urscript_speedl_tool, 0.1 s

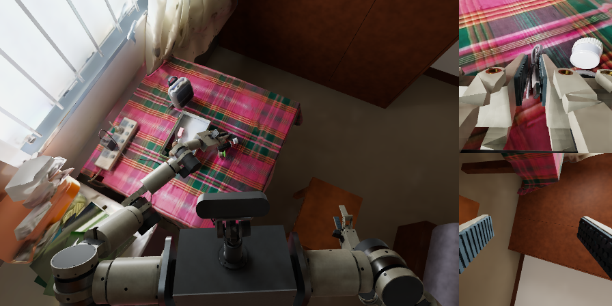R 458 1152 185, -3 39 92, -2 -92 39, 76. L -10 1229 560, 58 64 49, 65 0 -76, 11. Camera 1248, 1 93 36, 100 -1 0

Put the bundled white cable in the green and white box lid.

speedl(in_tool([0.000, 0.000, 0.000, 0.00, 0.00, 0.00]), a=5) # right
rq_move(0) # right
speedl(in_tool([0.000, 0.000, 0.000, 0.00, 0.00, 0.00]), a=5) # left
rq_move(255) # left
